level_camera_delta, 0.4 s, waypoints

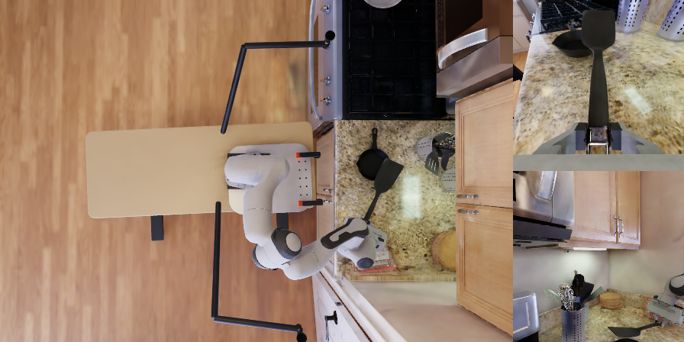R 515 1943 -178, 22 82 53, 91 2 -41, 24. Camera 1995, 0 100 3, 100 0 0

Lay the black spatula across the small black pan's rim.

R530508499506469497476
